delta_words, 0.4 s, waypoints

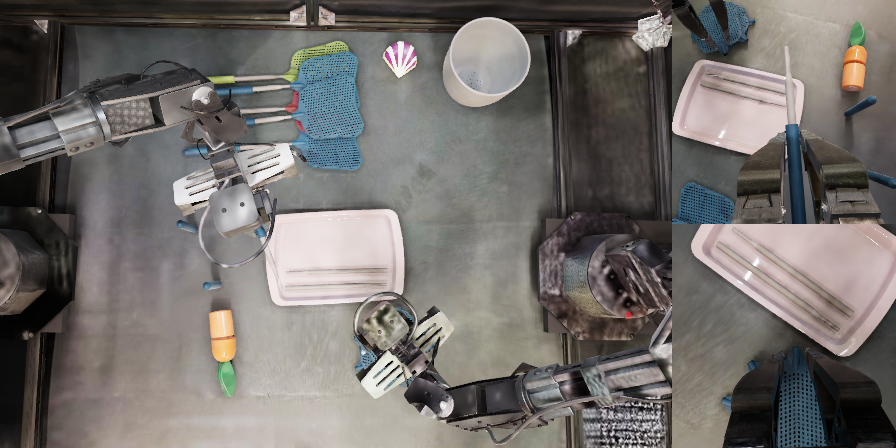R 97 817 -73, -34 85 41, 77 0 64, 17. L -78 706 63, 21 77 -60, -95 0 -33, 11. Camera 854, 4 99 10, 100 -4 0

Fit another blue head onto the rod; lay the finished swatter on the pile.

R left 2 down 17 away 5 tipaway 0 close 2 L close 11
